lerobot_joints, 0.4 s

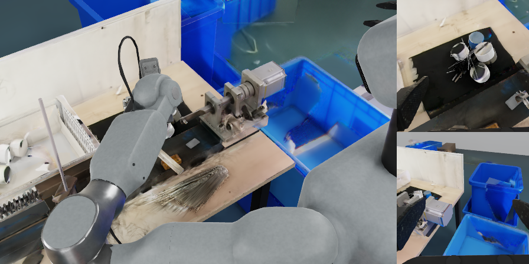R joints -115 36 107 112 67 -35 -42, 420 -457 392, 89 36 -27, 38 -93 -1, 100. L joints -18 -43 50 -101 -108 41 -37, 638 93 205, 63 -29 -73, -42 -91 0, 100. Camera -205 541 1077, 56 -40 -72, -58 -81 0
{"right_j1.pos": -114.7, "right_j2.pos": 35.9, "right_j3.pos": 107.5, "right_j4.pos": 112.2, "right_j5.pos": 67.3, "right_j6.pos": -34.8, "right_j7.pos": -41.5, "right_grip.pos": 100, "left_j1.pos": -17.7, "left_j2.pos": -42.9, "left_j3.pos": 49.9, "left_j4.pos": -101.1, "left_j5.pos": -108.2, "left_j6.pos": 41.3, "left_j7.pos": -37.4, "left_grip.pos": 100}

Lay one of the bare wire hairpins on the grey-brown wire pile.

{"right_j1.pos": -114.7, "right_j2.pos": 35.9, "right_j3.pos": 107.5, "right_j4.pos": 112.2, "right_j5.pos": 67.3, "right_j6.pos": -34.8, "right_j7.pos": -41.5, "right_grip.pos": 100, "left_j1.pos": -22.6, "left_j2.pos": -45.5, "left_j3.pos": 56.3, "left_j4.pos": -97.9, "left_j5.pos": -110.4, "left_j6.pos": 39.0, "left_j7.pos": -36.1, "left_grip.pos": 100}
